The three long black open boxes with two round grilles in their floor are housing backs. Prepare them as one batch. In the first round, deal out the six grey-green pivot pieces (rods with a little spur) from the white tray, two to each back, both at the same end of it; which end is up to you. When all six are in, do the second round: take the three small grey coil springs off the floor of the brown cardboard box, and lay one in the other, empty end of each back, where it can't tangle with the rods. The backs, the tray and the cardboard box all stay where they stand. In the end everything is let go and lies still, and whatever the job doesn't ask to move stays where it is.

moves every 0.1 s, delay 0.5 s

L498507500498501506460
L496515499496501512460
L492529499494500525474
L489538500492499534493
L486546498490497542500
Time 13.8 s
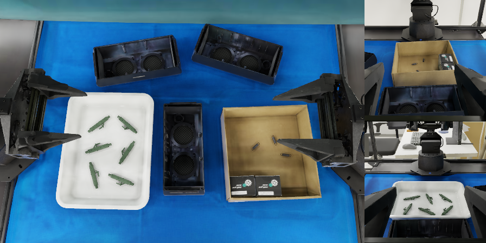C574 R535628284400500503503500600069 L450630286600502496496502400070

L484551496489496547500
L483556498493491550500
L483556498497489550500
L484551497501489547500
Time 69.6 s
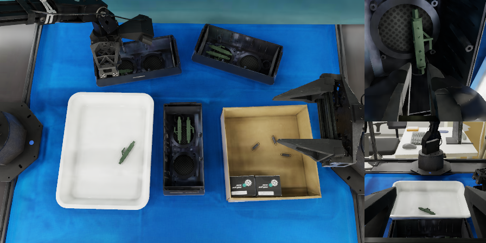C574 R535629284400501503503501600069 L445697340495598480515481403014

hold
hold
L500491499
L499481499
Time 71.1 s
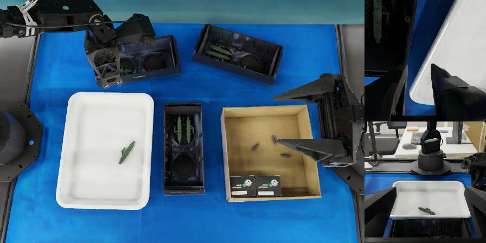C574 R535629284400501503503500600069 L449683321495599485542489410029

L507502464505490499500
L505501484503495500500
L504500493
L504499499
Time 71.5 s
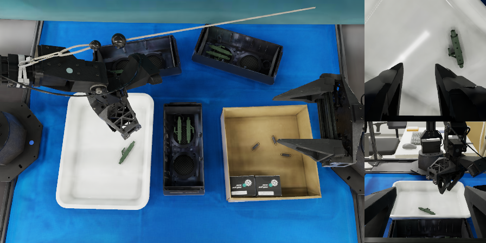C574 R535629284400501503503500600069 L455684294496600495569499428030

L503499500
L503499500
L503499500
L503499500
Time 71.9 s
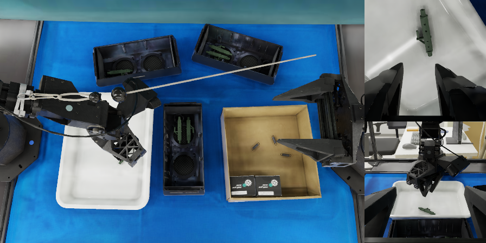C574 R535629284400501503503500600069 L456685285497600498575501434030

L502499500
hold
hold
hold
hold
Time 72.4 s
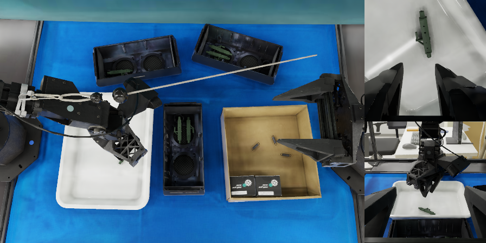C574 R535629284400501503503500600069 L457685285497600498576501435030

hold
L499505497501498500500
L497511494500495500500
L495524488500492500500
L491536484500488501500
L490541486500491501500
L491540490500495501500
L492531496500497501500
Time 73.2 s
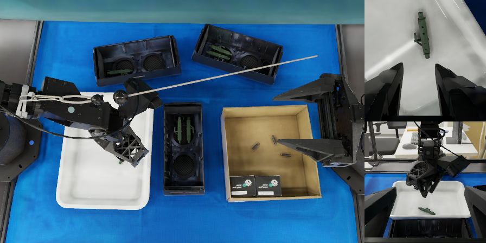C574 R535629284400501503503500600069 L458685284498600499578501437030

L493522500
L494512501
L493507501
L493504501
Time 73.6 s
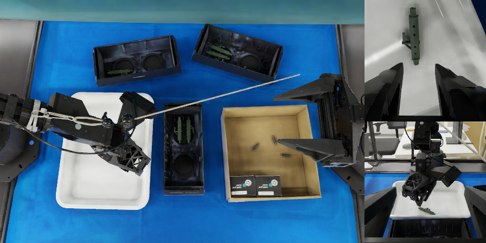C574 R535629284400501503503500600069 L457697279499600499584500446030

L493504501
L493504501
L493504501
L495503501
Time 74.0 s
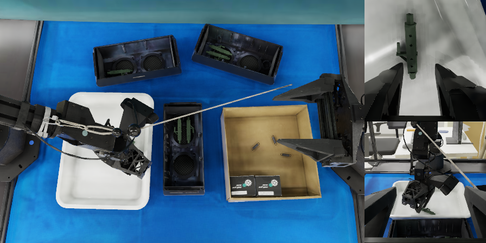C574 R535629284400501503503500600069 L457702279499600499585500447030

L497501501
L498501500
hold
hold
hold
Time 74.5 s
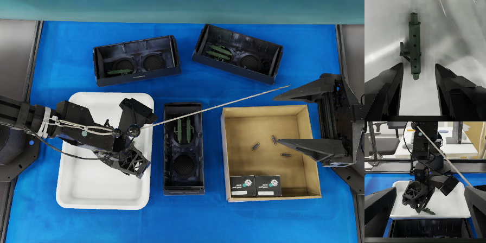C574 R535629284400501503503500600069 L456703279498600499585501447030

hold
L500500500500500501476
L500500500500500500476
L501499500500500500488
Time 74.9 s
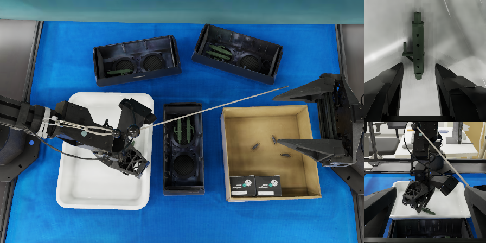C574 R535629284400501503503500600069 L455703280498600499585501447030

hold
hold
hold
L501490500
L502479500
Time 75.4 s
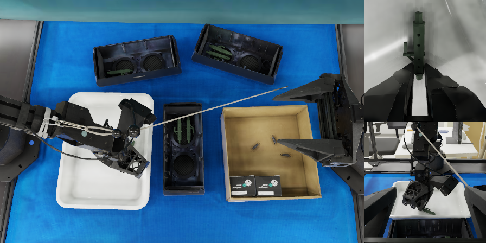C574 R535629284400501503503500600069 L455703280497600499585502447008

L503461500
L504448500
L502450512501505498500
L500458525501510499500
L497473550502517499500
L494485570503522499500
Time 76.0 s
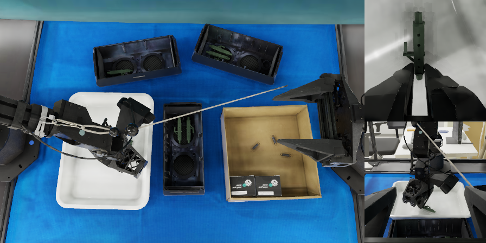C574 R535629284400501503503500600069 L454698280496600499585503447008

L490493582504525500500
L486498584505526501500
L484501583505527502500
L485501583504527502500
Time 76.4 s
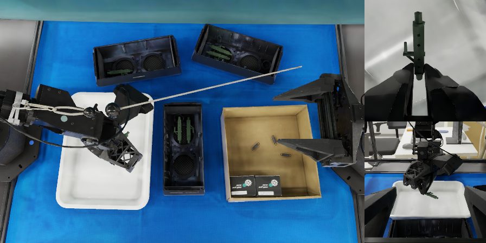C574 R535629284400501503503500600069 L453684286495600500577504436008

L486502579504526503500
L490500576504524502500
L494500558504518501500
L496499543503512500500
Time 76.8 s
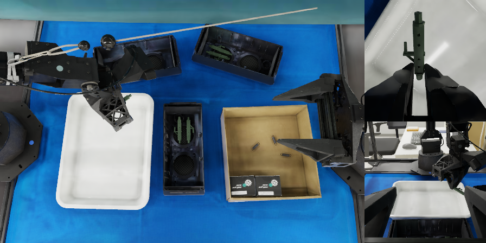C574 R535629284400501503503500600069 L449683314496600505550507413008

L500498524502506499500
L502497513
L503497507
L504497506
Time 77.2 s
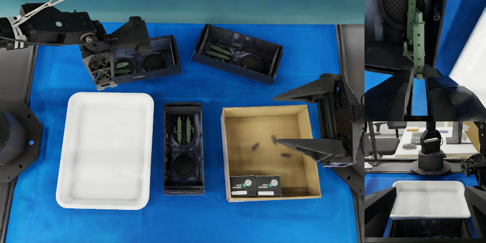C574 R535629284400501503503500600069 L444684339495599509520510403008

L504497505
L502497504
L500499503
hold
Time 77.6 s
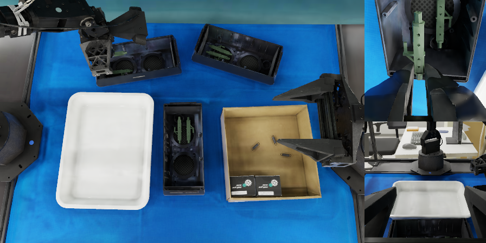C574 R535629284400501503503500600069 L443685343495599510515511402008

hold
hold
hold
L500508498
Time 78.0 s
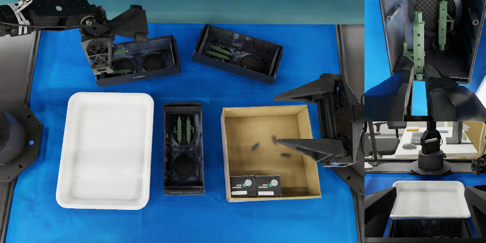C574 R535629284400501503503500600069 L444684344496599511515512402008

L498516497
L496530496
L495541495
L495537495
L495528495
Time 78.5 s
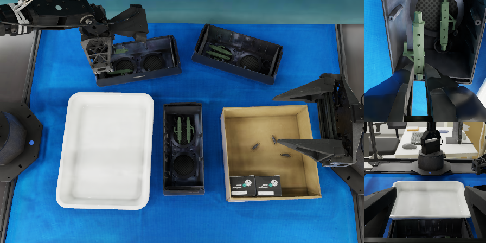C574 R535629284400501503503500600069 L444684345497599512515512402008

L497515496
L498507497
L498503497
L498502497
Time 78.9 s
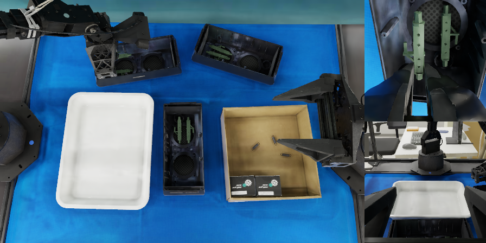C574 R535629284400501503503500600069 L444694345497599512515513402008

L498501498499499501508
L498501498499499501508
L499501498499499501505
L500500499
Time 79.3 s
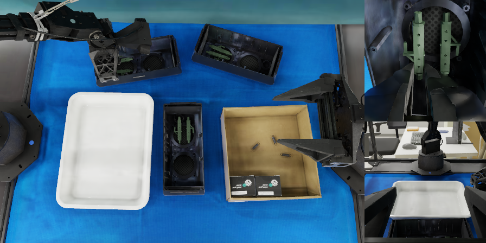C574 R535629284400501503503500600069 L444698345497599512514512402008

hold
hold
hold
hold
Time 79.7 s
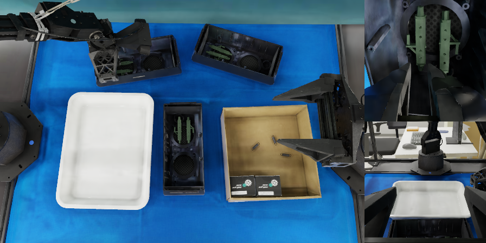C574 R535629284400501503503500600069 L444698345496599511514512402015

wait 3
R500506500503500495460 L500491499
R501513501505500489460 L500482499
R502526502511499477466 L498468500
R502533502516498469485 L497456501
R503543503519494461494 L478456501499495498500
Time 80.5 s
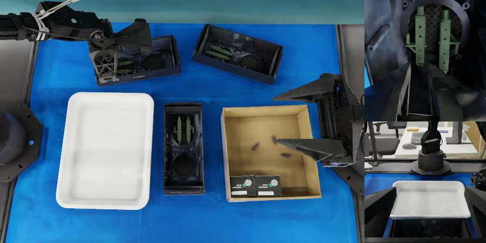C574 R535629284400501503503500600069 L444698345495599511515511402015

R504549502519491456500 L459460501498490497500
R505551502515489453500 L438469502496485497525
R506551503514488452500 L425479500494482498525
R506551504512485453500 L425485498493482499514
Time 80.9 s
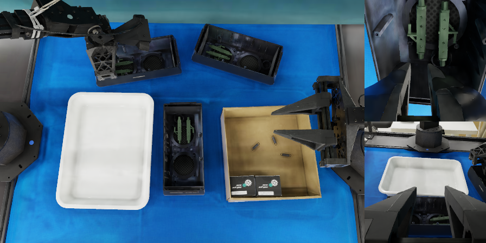C574 R535638285403525504501489599023 L443690344494599510516511402015

R506549504510482453500 L430488497493483499500
R506545504507482457500 L448493495494488499500
R505541503504483460500 L462497495496491500500
R504529503502488470500 L480501495497496500500
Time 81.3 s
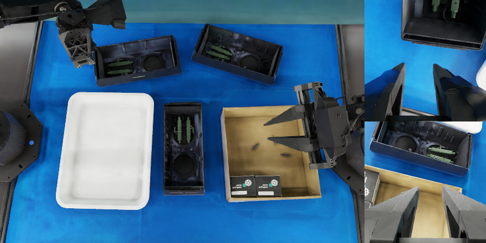C574 R537657285433574503475473593022 L427677346497600506531507405038

R503519503500492479500 L490503496
R501507502500496490500 L495505495
R500500502500498497500 L497504496
R500496501 L497504496
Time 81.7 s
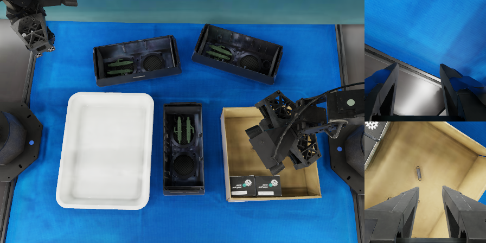C574 R539676286482598502442488581022 L408672346499600501548501412040

R499495501 L497504497
R499495501 L497504497
R499495501 L498502498
R500496501
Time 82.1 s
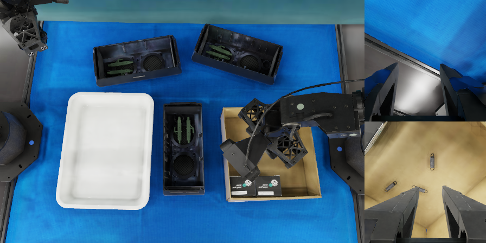C574 R540682287501600502435499576022 L406672346499600500549501413040

R499496500
R499496500
R499498500
hold
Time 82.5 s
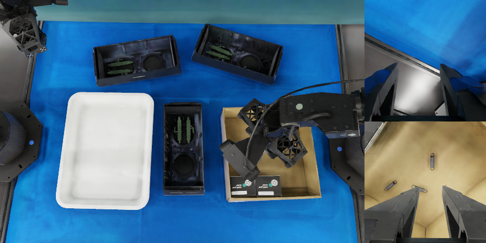C574 R540681287502600502435500576022 L405673345499600499549500413040

hold
hold
R501507501
R503515502
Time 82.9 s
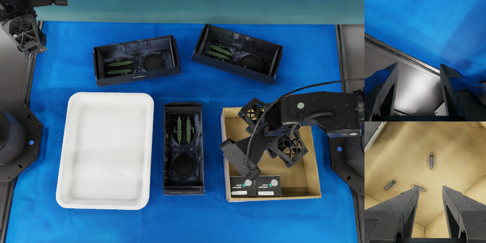C574 R540681287501600502435499576022 L405673345499600499548499413040

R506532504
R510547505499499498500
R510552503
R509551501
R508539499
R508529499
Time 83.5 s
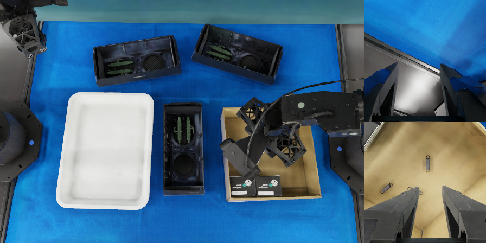C574 R539684288498600502435497576022 L405673345498600499548499413040

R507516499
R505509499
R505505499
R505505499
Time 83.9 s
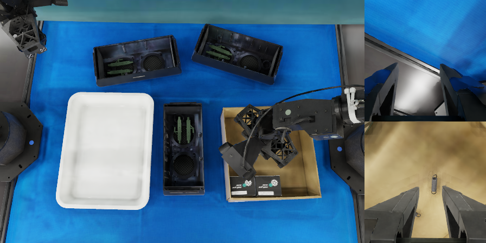C574 R539699289498600502434497575022 L405673345498600499548499413040

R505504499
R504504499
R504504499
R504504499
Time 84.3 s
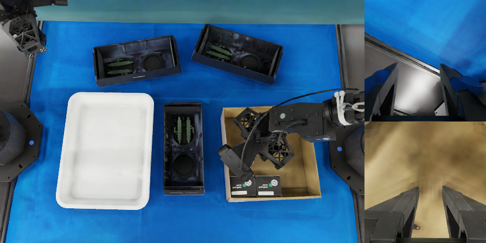C574 R539702289498600502434498575022 L405673345499600499548499413040

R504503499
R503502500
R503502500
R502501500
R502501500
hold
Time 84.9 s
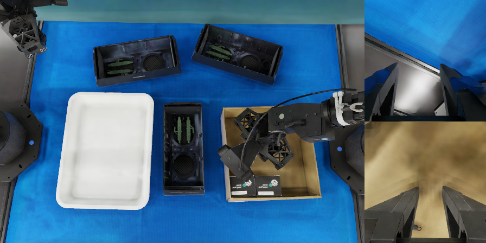C574 R540702289499600501434498575022 L405673345499600499548499413040

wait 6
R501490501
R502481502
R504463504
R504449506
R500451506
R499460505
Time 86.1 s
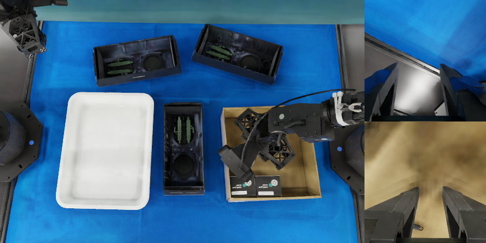C574 R541702289501600501434499575022 L405673345499600499548499413040

R497476504
R495486502
R494492501
R494494501
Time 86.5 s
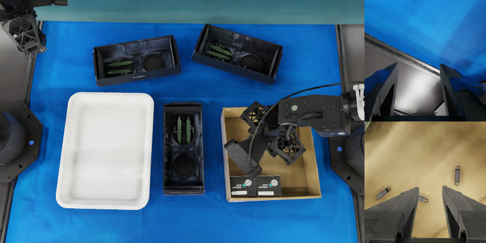C574 R544689290502600501434501575022 L405673345499600499548499413040

R493494501
R494495501
R495496500
R497497500
